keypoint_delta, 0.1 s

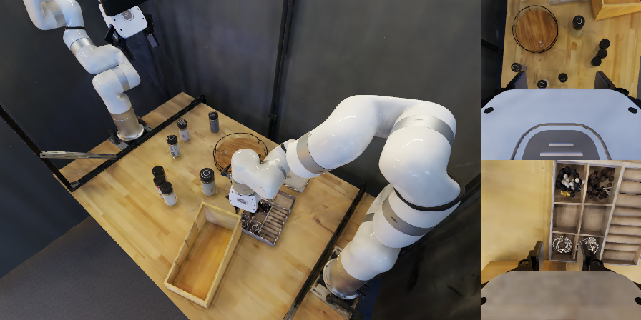R 12 828 448, 0 100 -1, 91 -1 -41, 44. L -300 407 775, 36 91 -21, -56 3 -83, 89. Camera 895, 0 77 64, 100 0 0

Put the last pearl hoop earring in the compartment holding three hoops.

R501477563489500494505502511
